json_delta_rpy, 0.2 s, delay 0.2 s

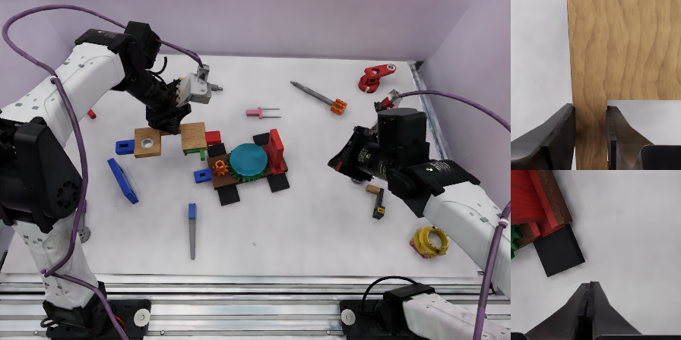R 313 -194 139, 67 25 -70, -13 -89 -44, 0. L 415 176 120, 7 -47 -88, -99 -16 1, 18. Camera -2 3 704, 46 -3 -89, 0 -100 3

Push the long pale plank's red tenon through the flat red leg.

{"right": {"position": {"x": 4.7, "y": 19.9, "z": -12.3}, "rotation": {"roll": 4.0, "pitch": 2.1, "yaw": -0.5}}, "left": {"position": {"x": -7.5, "y": -22.1, "z": 0.5}, "rotation": {"roll": -0.5, "pitch": -0.4, "yaw": 1.4}, "grip": 0.00}}
